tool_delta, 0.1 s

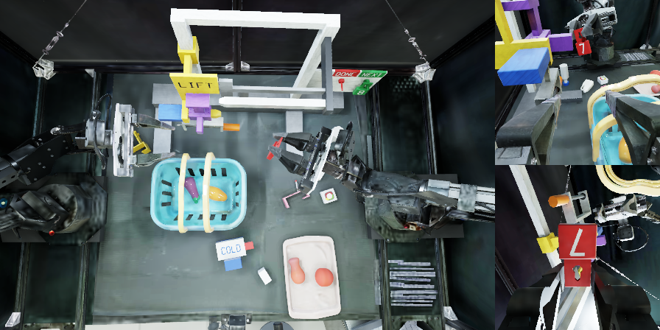R 88 623 133, -91 -2 41, -39 -28 -88, 23. L -154 633 141, 100 5 0, 0 3 -100, 49. Camera 899, 3 99 14, 100 -3 0

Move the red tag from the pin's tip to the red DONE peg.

R503499499500501499477 L493505500499499499501
